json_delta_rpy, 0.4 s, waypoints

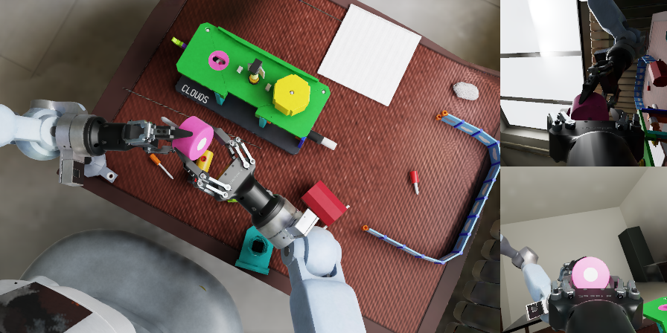R 388 3 220, 26 92 28, 95 -19 -26, 66. L 389 -6 220, 37 -90 24, 9 -22 -97, 76. Camera 266 -169 1118, 13 7 -99, 45 -89 0

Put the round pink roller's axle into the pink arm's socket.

{"right": {"position": {"x": 4.9, "y": -1.3, "z": 0.3}, "rotation": {"roll": -0.4, "pitch": -0.2, "yaw": 0.0}, "grip": 0.24}, "left": {"position": {"x": -9.9, "y": 24.5, "z": -5.0}, "rotation": {"roll": -0.2, "pitch": -0.1, "yaw": -0.1}}}
